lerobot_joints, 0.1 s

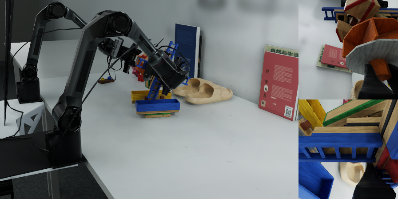R joints -3 112 -60 -79 -65 -25, 434 -126 158, 50 85 -18, 40 -4 92, 31. L joints -10 108 -61 74 -59 23, 407 39 177, 39 -90 -18, -39 2 -92, 24. Camera -200 -1169 451, 44 84 -30, 89 -46 1
{"right_j1.pos": -3.3, "right_j2.pos": 112.2, "right_j3.pos": -60.2, "right_j4.pos": -78.6, "right_j5.pos": -65.3, "right_j6.pos": -25.0, "right_grip.pos": 31, "left_j1.pos": -10.1, "left_j2.pos": 108.1, "left_j3.pos": -61.3, "left_j4.pos": 73.7, "left_j5.pos": -58.5, "left_j6.pos": 22.8, "left_grip.pos": 24}

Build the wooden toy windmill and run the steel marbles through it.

{"right_j1.pos": -2.9, "right_j2.pos": 112.1, "right_j3.pos": -60.2, "right_j4.pos": -78.0, "right_j5.pos": -65.3, "right_j6.pos": -25.3, "right_grip.pos": 0, "left_j1.pos": -10.1, "left_j2.pos": 108.1, "left_j3.pos": -61.3, "left_j4.pos": 73.9, "left_j5.pos": -58.4, "left_j6.pos": 22.7, "left_grip.pos": 0}
